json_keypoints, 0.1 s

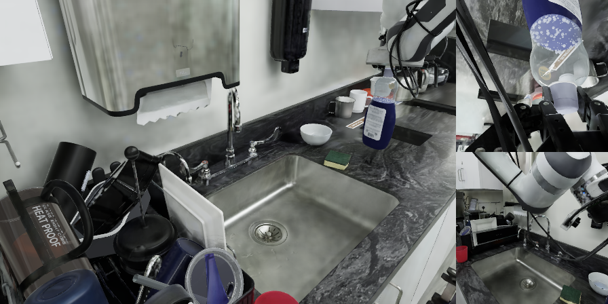R 568 -502 431, 20 -59 -78, 94 35 -2, 30. Camera 167 522 668, 67 -57 -47, -66 -75 -2
{"arm": {"points": [543.3, -430.5, 524.6, 544.4, -510.4, 431.6, 591.3, -492.9, 430.6]}}

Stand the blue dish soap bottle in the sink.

{"arm": {"points": [543.4, -428.4, 540.7, 560.3, -504.5, 448.9, 579.4, -497.5, 448.8]}}
